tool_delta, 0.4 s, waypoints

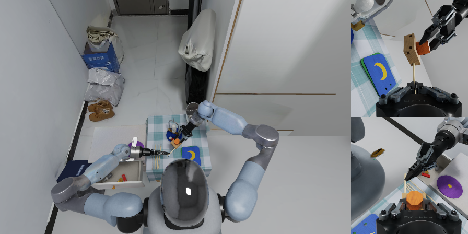R -10 1099 510, -59 73 -35, -68 -21 70, 32. L -65 1139 447, 95 32 7, 32 -86 -39, 3. Camera 1327, -1 84 54, 100 2 0

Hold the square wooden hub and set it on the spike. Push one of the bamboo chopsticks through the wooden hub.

R500500500500500500468 L502500502500500500497
